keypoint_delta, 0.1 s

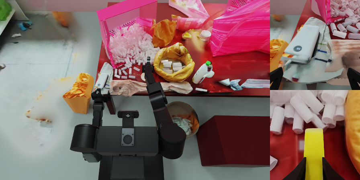R 121 1155 859, 6 75 66, 100 -1 -7, 24. L -259 1118 598, 1 35 94, 100 -1 -1, 99. Camera 1198, 0 88 48, 100 0 0

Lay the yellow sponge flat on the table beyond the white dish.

R500509501503501498494501498 L500500500
